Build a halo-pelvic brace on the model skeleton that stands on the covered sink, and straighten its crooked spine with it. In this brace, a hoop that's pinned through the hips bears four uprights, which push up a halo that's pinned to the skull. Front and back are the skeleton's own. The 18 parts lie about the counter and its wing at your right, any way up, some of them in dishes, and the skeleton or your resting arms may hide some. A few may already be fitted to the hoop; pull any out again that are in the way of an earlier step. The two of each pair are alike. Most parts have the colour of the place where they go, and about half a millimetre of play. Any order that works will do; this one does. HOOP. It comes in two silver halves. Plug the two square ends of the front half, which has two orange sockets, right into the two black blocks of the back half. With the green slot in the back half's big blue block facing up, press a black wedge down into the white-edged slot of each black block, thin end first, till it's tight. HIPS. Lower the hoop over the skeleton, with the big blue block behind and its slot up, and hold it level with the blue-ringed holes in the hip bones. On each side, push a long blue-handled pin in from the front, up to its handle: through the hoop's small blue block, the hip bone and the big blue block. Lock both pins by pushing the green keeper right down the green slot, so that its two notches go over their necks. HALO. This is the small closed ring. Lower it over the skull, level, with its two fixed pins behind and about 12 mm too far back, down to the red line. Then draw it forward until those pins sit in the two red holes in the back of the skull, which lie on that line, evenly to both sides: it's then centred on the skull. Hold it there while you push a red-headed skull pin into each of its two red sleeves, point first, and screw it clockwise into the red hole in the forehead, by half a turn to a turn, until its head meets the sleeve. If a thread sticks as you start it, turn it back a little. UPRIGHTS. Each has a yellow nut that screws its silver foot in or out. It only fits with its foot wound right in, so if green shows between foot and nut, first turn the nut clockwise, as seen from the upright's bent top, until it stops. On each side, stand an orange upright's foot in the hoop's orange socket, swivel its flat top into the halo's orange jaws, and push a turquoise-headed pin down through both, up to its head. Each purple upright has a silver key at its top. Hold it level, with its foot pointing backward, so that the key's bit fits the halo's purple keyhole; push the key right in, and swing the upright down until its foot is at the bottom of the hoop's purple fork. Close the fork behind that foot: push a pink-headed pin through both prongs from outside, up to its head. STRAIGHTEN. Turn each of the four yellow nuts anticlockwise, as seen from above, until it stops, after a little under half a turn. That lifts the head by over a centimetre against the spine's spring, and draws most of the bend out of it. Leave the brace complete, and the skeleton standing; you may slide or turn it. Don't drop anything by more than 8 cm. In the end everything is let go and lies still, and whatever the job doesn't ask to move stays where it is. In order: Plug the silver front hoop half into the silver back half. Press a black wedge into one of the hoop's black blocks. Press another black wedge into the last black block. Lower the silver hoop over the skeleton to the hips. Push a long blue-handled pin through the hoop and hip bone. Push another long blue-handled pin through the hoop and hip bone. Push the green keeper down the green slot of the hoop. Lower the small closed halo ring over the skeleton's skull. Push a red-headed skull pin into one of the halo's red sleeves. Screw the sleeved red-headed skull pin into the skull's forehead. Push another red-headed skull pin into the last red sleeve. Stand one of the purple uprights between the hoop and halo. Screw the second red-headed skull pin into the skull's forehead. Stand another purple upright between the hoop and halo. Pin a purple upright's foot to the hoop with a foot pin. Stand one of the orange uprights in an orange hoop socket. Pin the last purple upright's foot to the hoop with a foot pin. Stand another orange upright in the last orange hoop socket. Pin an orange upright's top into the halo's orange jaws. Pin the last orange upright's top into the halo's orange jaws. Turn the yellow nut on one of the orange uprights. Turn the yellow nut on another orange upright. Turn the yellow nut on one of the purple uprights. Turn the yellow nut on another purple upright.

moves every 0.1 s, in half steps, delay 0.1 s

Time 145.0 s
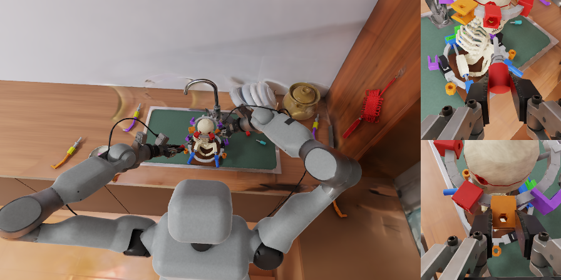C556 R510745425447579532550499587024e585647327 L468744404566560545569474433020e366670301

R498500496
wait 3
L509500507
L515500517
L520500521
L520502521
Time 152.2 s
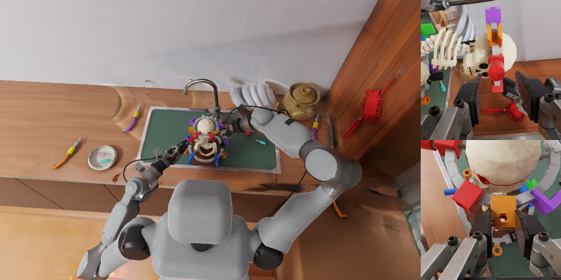C556 R510745425447579532550499586024e585647327 L475742412569500573500400500034e384780284

L524498520e499504538
L513498513
L504500506500500500466
L500500502500498500466
L500500502500498500477
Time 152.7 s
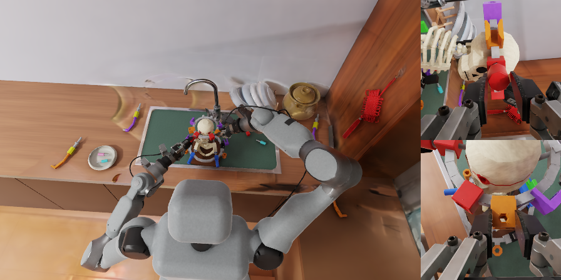C556 R510745425447579532550499586024e585647327 L480742416569500572500400500022e384782292

L500498500500500500480
L498498500500500500480
L498498500500500500480
hold
hold
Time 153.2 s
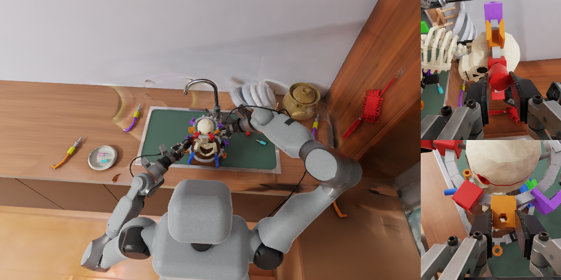C556 R510745425447579532550499586024e585647327 L480742416569500572500400500021e384782292

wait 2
L500500502511500509490
L502500502520500521490
L504500502541500541490
L502500500559500560490
L502502500563500568490
L502502500565500571490
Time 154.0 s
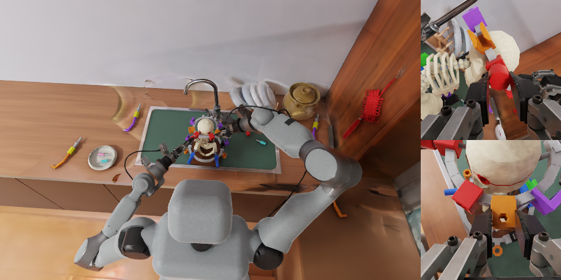C556 R510745425447579532550499586024e585647327 L480743416569500573536413466021e378776293

L502500502567500571490
L502500502567502571490
L502500502567502571490
L502500502567500571490
L502498502567500571490e473454518
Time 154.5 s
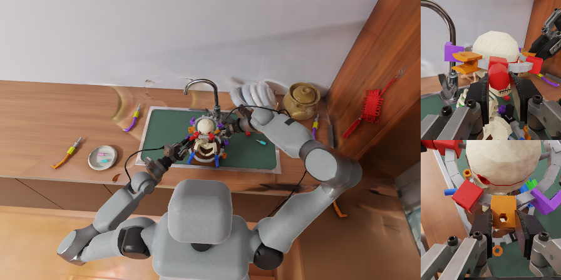C556 R510745425447579532550499586024e585647327 L480743417568500573573488432021e367762298

L502498502567500571490e477458518
L502498502567500571490
L502496502567502571490
L502496500567502571490
L502496500567500571490e487466515
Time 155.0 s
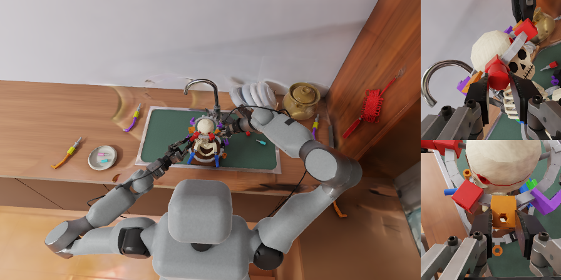C556 R510745425447579532550499586024e585647327 L480743418568500573550573453021e360750303

L502496500567500571490e491474513
L504496500567500569490
L504496500567500569490
L504496500567500571490
L504496498567500571490
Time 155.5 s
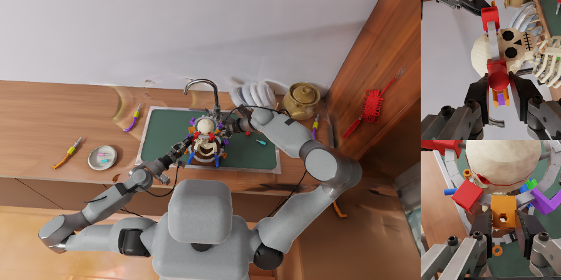C556 R510745425447579532550499586024e585647327 L480742418568499573488598512021e357742306

L504494498567500571490
L504496496565500571490
L504496496567500571490e498494502
L504498496567502571490e500500502
L504498496565502569490
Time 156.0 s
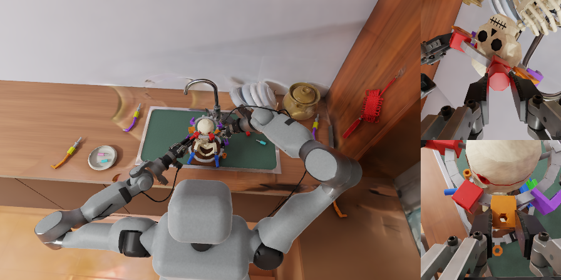C556 R510745425447579532550499586024e585647327 L480742418568499573435544562021e356736308

L504498496563500568490
L506500496561500564490
L504500498548500549490
L504500498533500536490
L502500498520500521490
